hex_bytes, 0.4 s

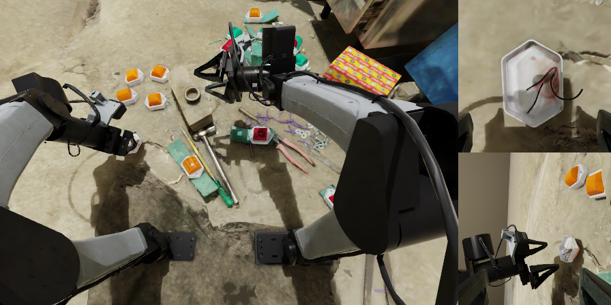R -56 350 332, -96 22 17, 24 96 12, 66. L -317 471 222, 4 95 30, 96 5 -26, 89. Camera 563, 1 93 37, 100 -1 0

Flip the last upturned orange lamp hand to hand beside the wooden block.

7DE8147DD7B07D794154F81E7C198482D8677F314E
